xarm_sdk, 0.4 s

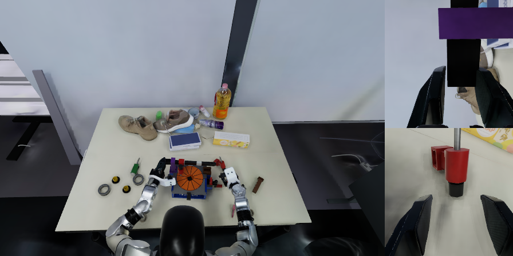R 440 -192 39, 85 29 -45, 41 -89 20, 47. L 409 126 160, 97 -24 -1, 0 1 -100, 26. Camera -84 -17 987, 66 2 -75, 7 -100 3
right.set_servo_cartesian([439.8, -191.8, 39.5, 155.5, -60.6, 46.3])
right.set_gripper_position(470)
left.set_servo_cartesian([408.6, 125.7, 160.3, -90.3, 0.4, -103.6])
left.set_gripper_position(258)

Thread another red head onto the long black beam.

right.set_servo_cartesian([444.3, -193.7, 47.8, 154.3, -61.8, 46.9])
right.set_gripper_position(476)
left.set_servo_cartesian([408.6, 125.8, 160.3, -90.4, 0.4, -103.6])
left.set_gripper_position(0)
